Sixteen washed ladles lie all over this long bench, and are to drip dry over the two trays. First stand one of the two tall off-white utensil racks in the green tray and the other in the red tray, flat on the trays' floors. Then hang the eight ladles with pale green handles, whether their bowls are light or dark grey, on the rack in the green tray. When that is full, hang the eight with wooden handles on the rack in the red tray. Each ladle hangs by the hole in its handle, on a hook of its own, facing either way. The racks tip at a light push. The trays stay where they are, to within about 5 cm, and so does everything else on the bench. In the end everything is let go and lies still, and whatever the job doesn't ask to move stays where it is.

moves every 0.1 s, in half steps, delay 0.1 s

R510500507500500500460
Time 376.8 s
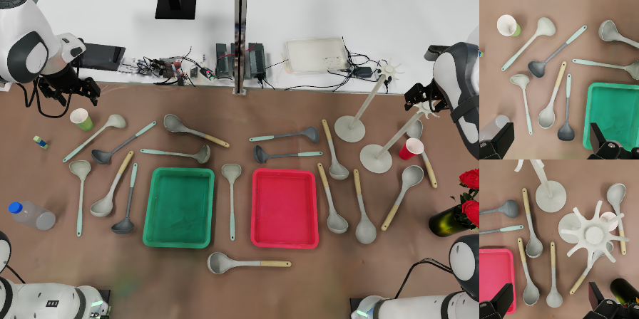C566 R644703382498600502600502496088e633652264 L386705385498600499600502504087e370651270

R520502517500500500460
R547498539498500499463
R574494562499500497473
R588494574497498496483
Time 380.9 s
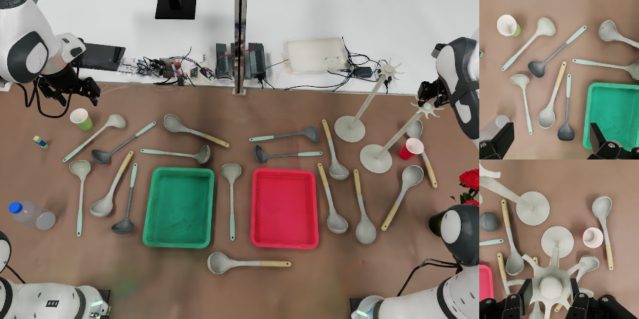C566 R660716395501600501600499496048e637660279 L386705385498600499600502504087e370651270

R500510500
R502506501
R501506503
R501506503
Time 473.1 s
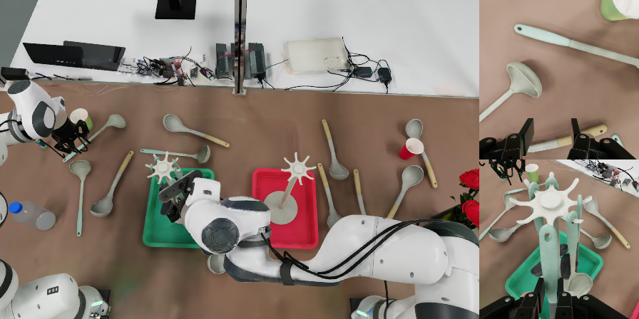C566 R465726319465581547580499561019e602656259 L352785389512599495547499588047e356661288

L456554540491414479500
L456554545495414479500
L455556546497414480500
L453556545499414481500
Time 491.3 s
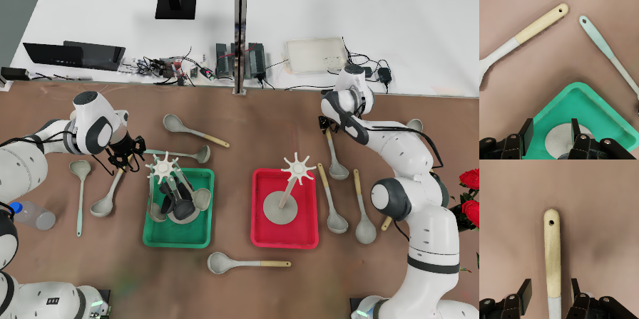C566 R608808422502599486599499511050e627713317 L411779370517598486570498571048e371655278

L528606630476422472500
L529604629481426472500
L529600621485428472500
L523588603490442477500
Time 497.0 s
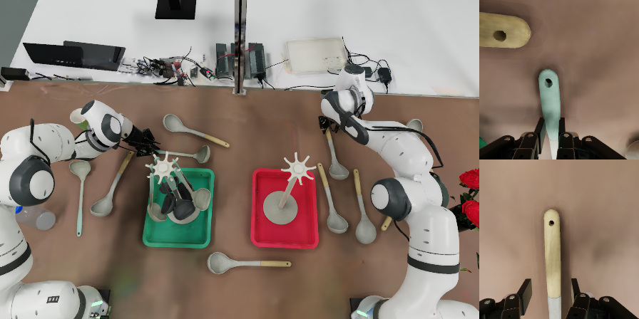C566 R608808422502599486599499511050e627713317 L418817401549587494512500599019e364684314

hold
hold
hold
hold
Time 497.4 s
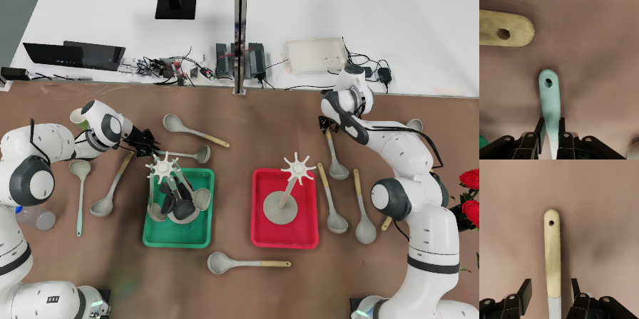C566 R608808422502599486599499511050e627713317 L418817401549587493511501599019e364684314

hold
hold
L498478504
L498456508502502501490
L492420523502512508490
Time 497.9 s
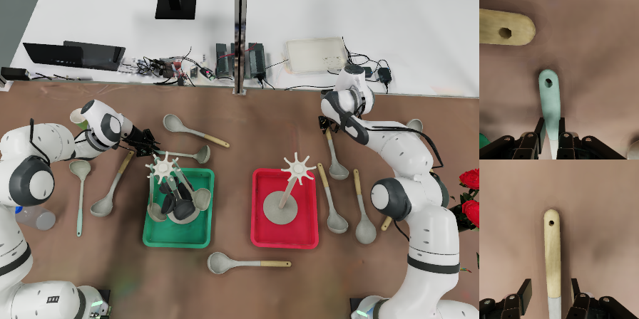C566 R608808422502599486599499511050e627713317 L418816401549587493511501599019e364684314

L485392537504522514490
L475388564506542523490
L471394584509556530490
L473422594514566534490
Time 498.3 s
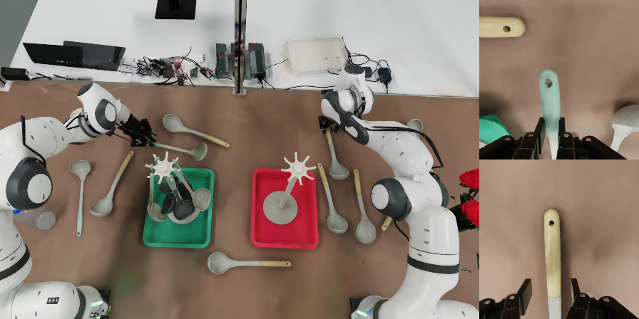C566 R608808422502599486599499511050e627713317 L415800405542590488525501597019e366680311

L479448600516572533490
L487466593519576528490
L493474587519580524490
L497476573520582517490
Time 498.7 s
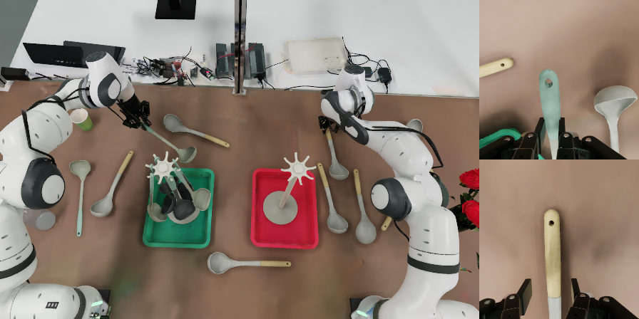C566 R608808422502599486599499511050e627713317 L411786415519597485557502582019e372683313

L499476561519584515490
L503476545519586510490
L507478533520586509490
L513482518520588506490
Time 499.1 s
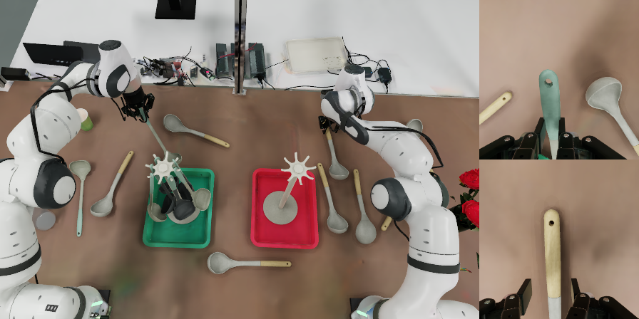C566 R608808422502599486599499511050e627713317 L411779422504599490585502553019e376687315

L519480508519588503490
L524478497518590500490
L525478486519590499490
L528478476517592498490
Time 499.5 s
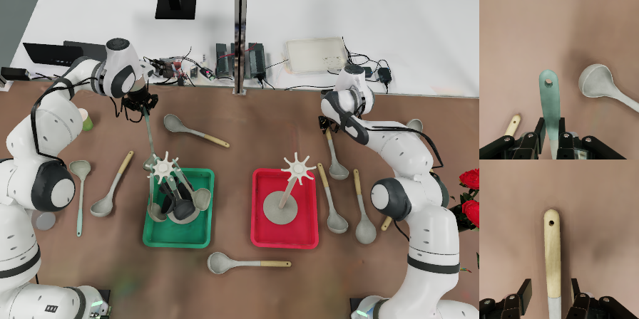C566 R608808422502599486599499511050e627713317 L413774423498600498599502513019e377684313

L528476469516592495490
L530472464513592493490
L531470462513592493490
L532466460510592494490
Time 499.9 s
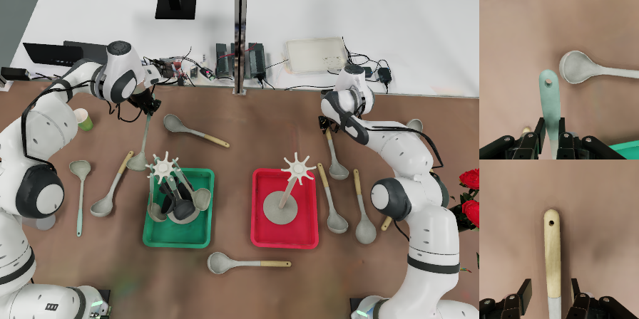C566 R608808422502599486599499511050e627713317 L418769420501600504595501470019e376676307

L535464460510592494490
L539460460508592493490
L541456461508592493490
L545454458506592492490
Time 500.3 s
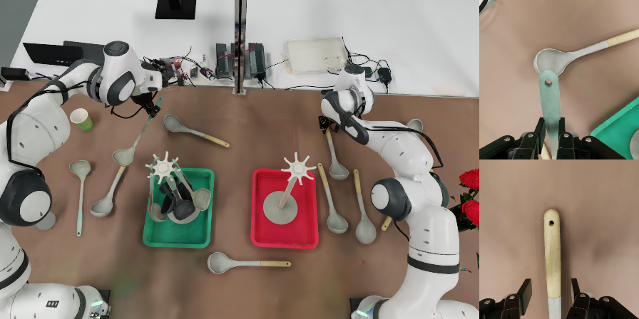C566 R608808422502599486599499511050e627713317 L423761414505600505573500432019e374671302

L544454455505590491490
L545454449503590490490
L545452445501590489490
L545454440499590488490
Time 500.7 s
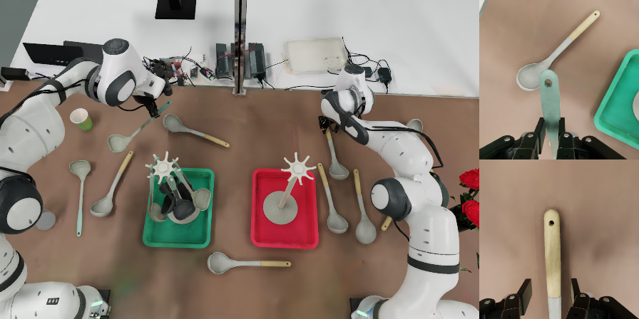C566 R608808422502599486599499511050e627713317 L429753409509599505536502407019e372667298

L543454439499590486490
L543456437497590485490
L542458438495590484490
L540460437494588481490
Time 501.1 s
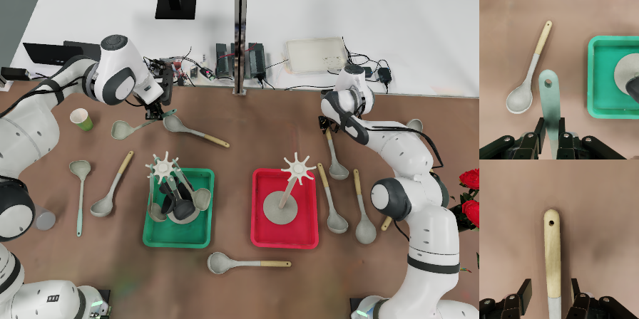C566 R608808422502599486599499511050e627713317 L436746401513599500493501400019e371664295

L542460438492588480490
L543458441492588477490
L542454446490588477490
L542454446486588475490
